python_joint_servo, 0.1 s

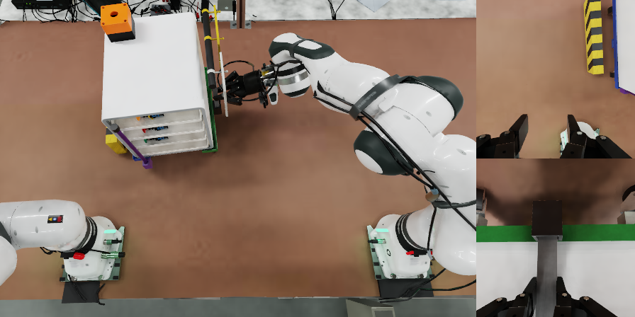R joints 60 42 -24 -98 112 117 48, 484 98 162, -9 93 -36, -99 -11 -1, 25. L joints 2 -41 12 -125 9 84 11, 298 654 476, -1 0 -100, 3 -100 0, 50. Camera -98 20 1039, 36 0 -93, -1 -100 -1
right.servo_j([1.043, 0.733, -0.422, -1.719, 1.951, 2.036, 0.832])
right.gripper.move(0.025)
left.servo_j([0.032, -0.711, 0.203, -2.187, 0.150, 1.473, 0.193])
left.gripper.move(0.050)

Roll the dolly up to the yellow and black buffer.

right.servo_j([1.052, 0.766, -0.401, -1.665, 1.973, 2.054, 0.858])
right.gripper.move(0.000)
